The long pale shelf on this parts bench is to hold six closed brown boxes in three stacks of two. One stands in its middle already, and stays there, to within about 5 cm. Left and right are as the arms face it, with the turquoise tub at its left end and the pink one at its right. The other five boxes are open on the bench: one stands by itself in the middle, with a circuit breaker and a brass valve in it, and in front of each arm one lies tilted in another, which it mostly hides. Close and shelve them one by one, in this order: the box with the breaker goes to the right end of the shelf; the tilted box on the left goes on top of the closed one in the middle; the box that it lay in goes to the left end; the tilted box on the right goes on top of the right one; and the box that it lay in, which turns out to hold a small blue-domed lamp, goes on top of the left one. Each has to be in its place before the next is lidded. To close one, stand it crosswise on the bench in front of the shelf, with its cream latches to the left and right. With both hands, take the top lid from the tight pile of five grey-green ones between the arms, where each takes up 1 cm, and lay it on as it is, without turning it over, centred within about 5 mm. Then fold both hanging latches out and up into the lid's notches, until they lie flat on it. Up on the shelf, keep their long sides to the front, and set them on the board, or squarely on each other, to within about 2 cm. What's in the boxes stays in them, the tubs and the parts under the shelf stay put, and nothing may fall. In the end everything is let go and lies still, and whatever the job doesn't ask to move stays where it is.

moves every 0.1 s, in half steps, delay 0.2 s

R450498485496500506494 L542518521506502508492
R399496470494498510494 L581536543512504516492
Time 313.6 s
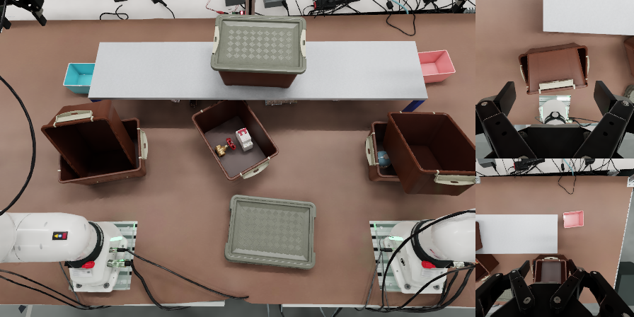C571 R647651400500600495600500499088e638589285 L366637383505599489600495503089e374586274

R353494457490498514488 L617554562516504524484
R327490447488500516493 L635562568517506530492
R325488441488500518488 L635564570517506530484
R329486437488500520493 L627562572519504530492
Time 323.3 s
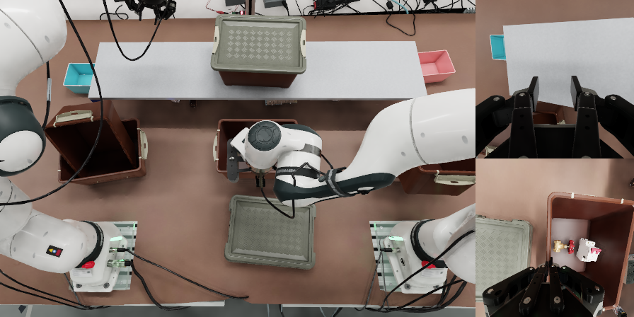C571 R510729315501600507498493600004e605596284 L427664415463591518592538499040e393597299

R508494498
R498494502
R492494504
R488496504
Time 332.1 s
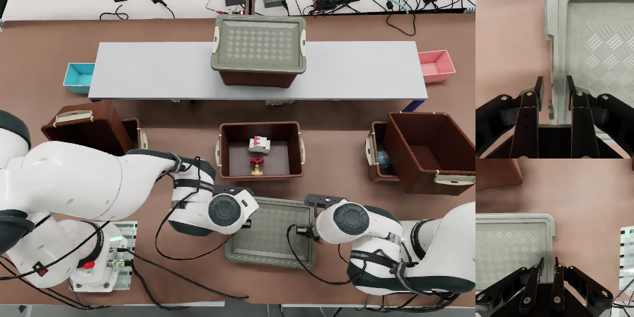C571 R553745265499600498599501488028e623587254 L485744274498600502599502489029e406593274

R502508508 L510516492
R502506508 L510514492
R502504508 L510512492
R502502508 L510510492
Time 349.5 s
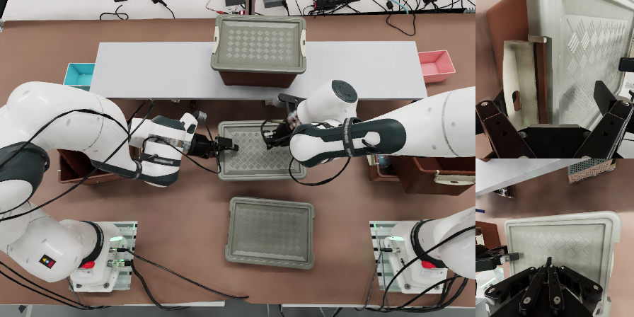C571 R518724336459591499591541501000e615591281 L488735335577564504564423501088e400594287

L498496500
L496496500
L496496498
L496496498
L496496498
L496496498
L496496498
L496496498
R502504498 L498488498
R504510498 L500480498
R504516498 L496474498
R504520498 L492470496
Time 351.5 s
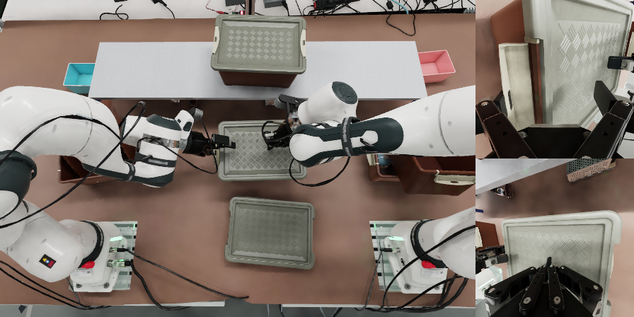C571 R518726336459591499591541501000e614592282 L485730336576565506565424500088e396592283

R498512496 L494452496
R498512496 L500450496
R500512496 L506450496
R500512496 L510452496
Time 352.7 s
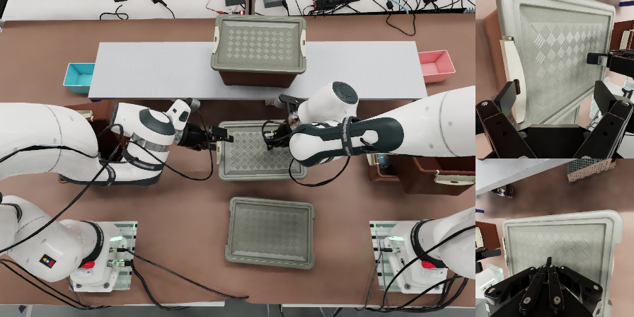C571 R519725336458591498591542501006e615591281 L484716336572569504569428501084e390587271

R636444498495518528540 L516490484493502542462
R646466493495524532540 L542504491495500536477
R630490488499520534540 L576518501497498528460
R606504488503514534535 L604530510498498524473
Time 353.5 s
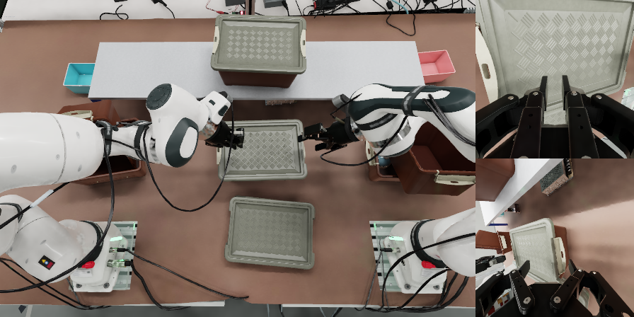C571 R549722336435576503575565490088e627586267 L495712333544590502590456500012e393588271

R482542508508488520500 L536560519496498504500
R476534514504492518500 L518558516
R470520519502496514500 L510542514
R464510521502498514500 L508528510
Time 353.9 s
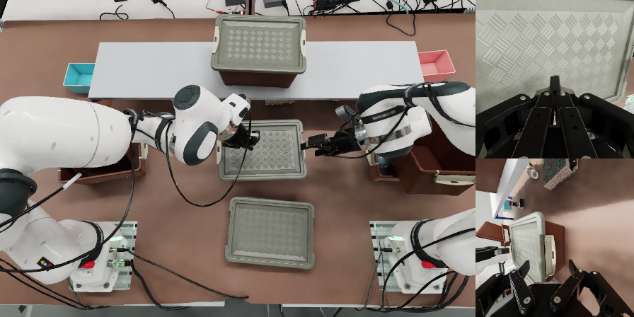C571 R550731334428569502569572500088e625588275 L504719334542591501591458501001e400592280

R456498521502500512500 L508516510
R450492519502500510500 L508512508
R448486515502500508500 L508512508
R446484511502500506500 L508512508
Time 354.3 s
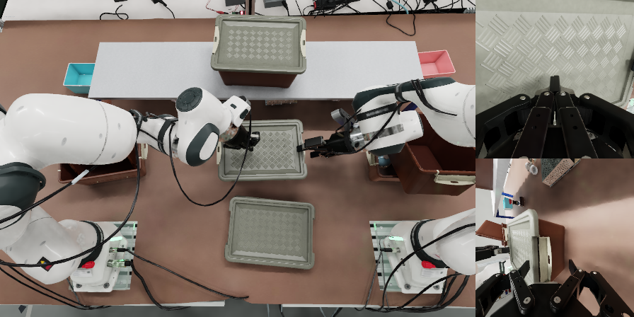C571 R547736334425566502566575500088e622590283 L504722334541591501591459502001e402593282

R448484507 L508512508
R452486507 L506512506
R456488509 L504508504
R460488511 L502504500
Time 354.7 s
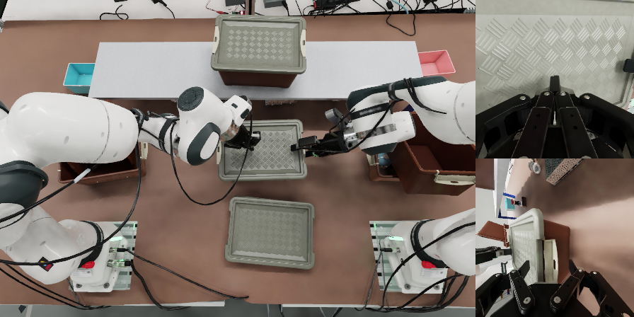C571 R542736335424565502565576500088e620591285 L505723335541591501591459501001e403594283

R468488511
R476488512 L498496498
R480486510 L498496498
R484486510 L496496500
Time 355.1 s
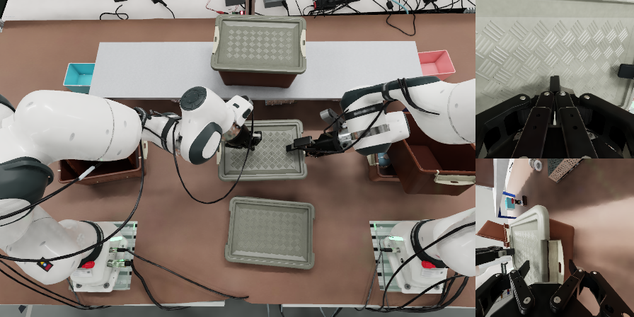C571 R538736335424565502565576500088e619592286 L506724335541591500591459502001e404595284

R484484510 L496496500
R486486508 L496496500
R490490506 L496496500
R496494502 L496496500
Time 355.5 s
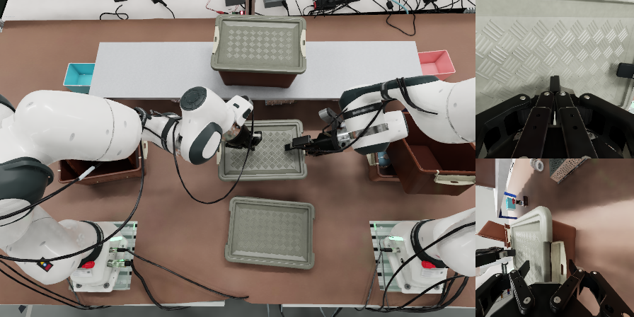C571 R536735336424565502565576501088e618592286 L506724335541591500591459502001e404595284

L496496500
L496496498
L496496498
L496496498
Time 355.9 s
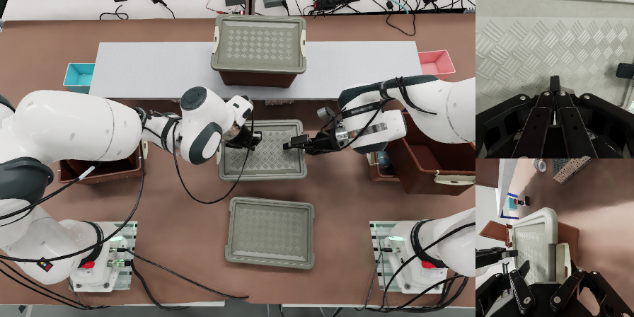C571 R536735336423564502564577501088e618592286 L506724335541591500591459502001e404595284

L496498498
L496500498
L496502496
L496502496
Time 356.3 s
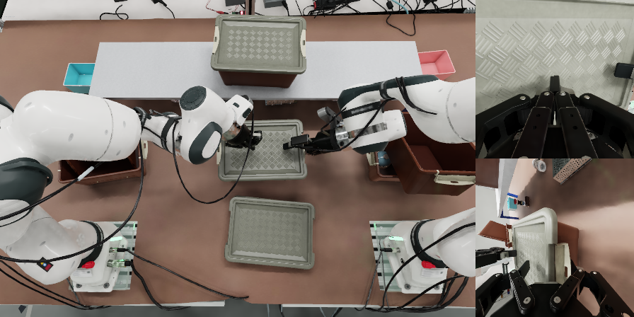C571 R536735336423564503564577501088e618592286 L506723336541591500591459502001e403594284

L496502496
L496502498
hold
hold
hold
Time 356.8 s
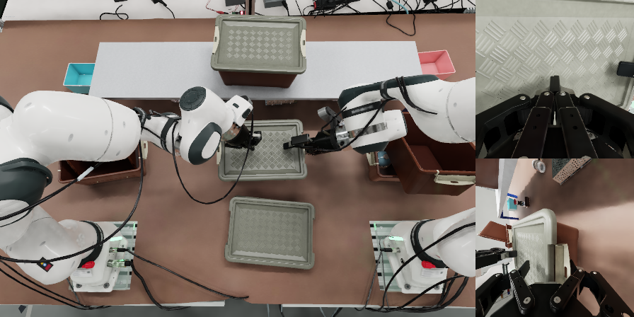C571 R536735336423564503564577501088e618592286 L505724335541591500591459502001e403594284

hold
R500490500 L502506502
R498482500 L504512502
R502476500 L504516502
R506474500 L504520504
R514474498 L506522504
R516472496 L508524506
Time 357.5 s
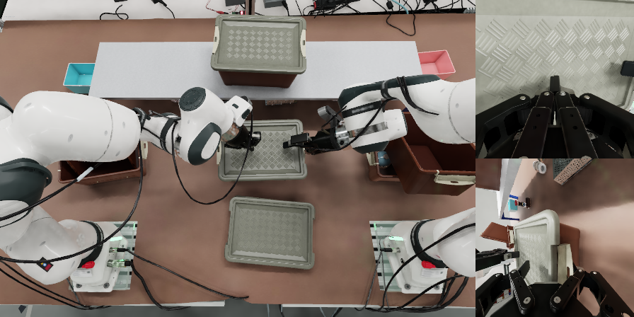C571 R535733337423564503564577500088e619591285 L505724335540592500592460502001e403594284

R518468496 L508522506
R518466494 L510520508
R518464494 L512518508
R518462494 L512516508
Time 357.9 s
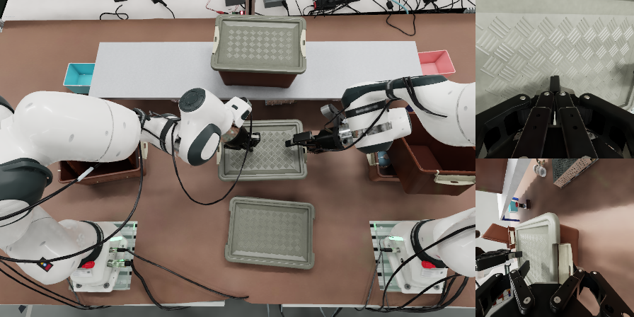C571 R537731337424564504564576499088e620590282 L504725335540592500592460502001e403594284

R516462494 L512516508
R512460494500494502500 L512514508
R506458496500494502500 L512514506
R500456496500494504500 L512510504
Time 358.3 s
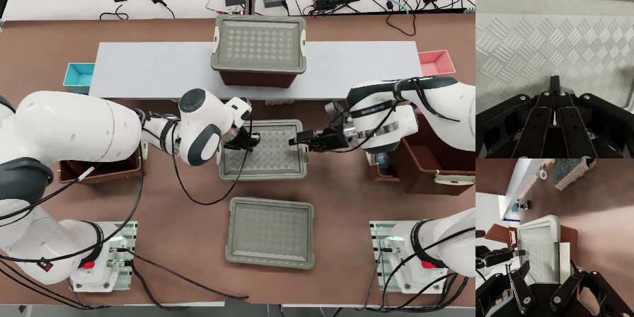C571 R540728337424565504565576499088e623589278 L504726335540592500592460502001e404595284

R492454496500494504500 L510510502
R488454496500494504500 L508510500
R486456496500494504500 L506502498
R488462492500494502500 L502496498
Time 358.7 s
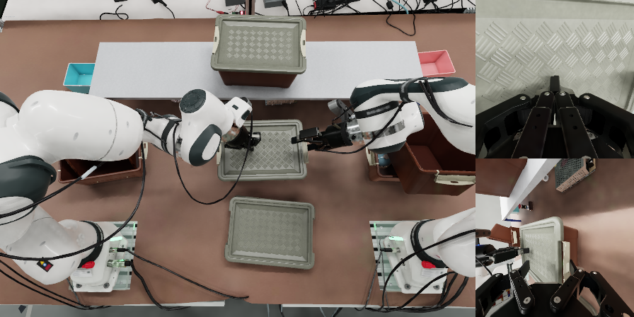C571 R541724337424565504565576499088e625588274 L505726336541591501591459502000e404595285

R500464490500494496491 L500480496
R510466490500494490491 L500466496
R524468490500494482479 L468450495498502512500
R532472491502494474487 L434434495498502524500
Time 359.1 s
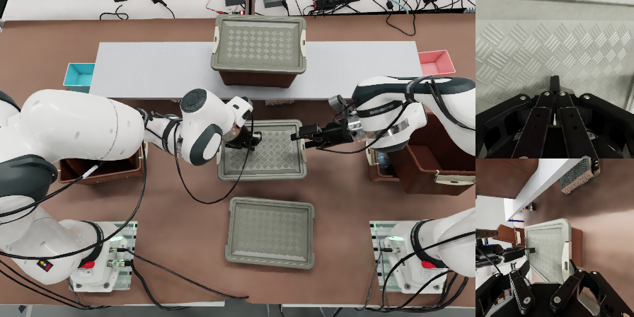C571 R540719337424565503565576499084e627587270 L506726336541591501591459502000e404595285

R548490491501494456468 L392432496499498540500
R558504489501494442479 L364432496501496550500
R562514491501496432460 L346444491501494558500
R564520495501496430476 L338456487501494560500
